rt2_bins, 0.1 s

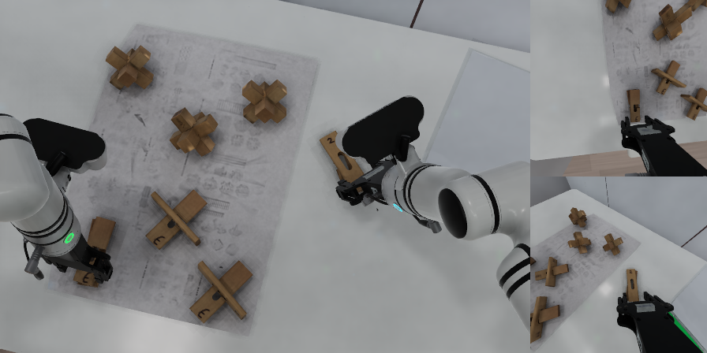R 458 -74 41, 28 29 -91, 72 -70 0, 46. L 241 255 45, -14 1 -99, -2 -100 0, 45. Camera 157 -17 949, 28 7 -96, 26 -97 0

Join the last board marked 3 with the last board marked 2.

0 128 129 125 128 128 128 60 128 128 125 128 128 128 65
